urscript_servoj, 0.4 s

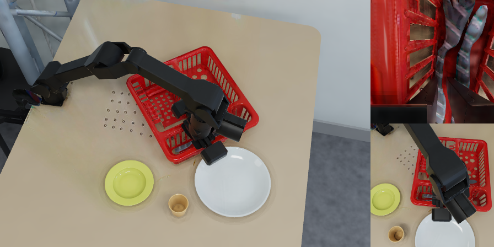R joints -14 139 119 -78 -6 -55, 429 -88 17, -11 13 -99, 65 -74 -17, 10. Camera 490 -685 1133, -8 50 -86, 99 15 0
servoj([-0.2393, 2.4283, 2.0840, -1.3621, -0.0966, -0.9621])
rq_move(227)

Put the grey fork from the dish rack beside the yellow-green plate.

servoj([-0.2327, 2.4078, 2.0442, -1.3173, -0.0709, -0.9517])
rq_move(224)
